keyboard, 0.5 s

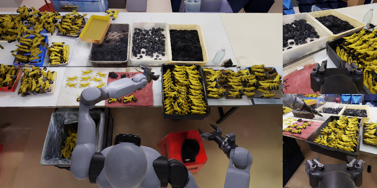R 421 1068 365, -28 59 75, 94 1 34, 90. L 137 1125 825, 47 61 64, 83 -7 -55, 46. Camera 1274, 1 87 49, 100 -1 0

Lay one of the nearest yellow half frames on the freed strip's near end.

L> a242 f35 w46 k9 q42 l2
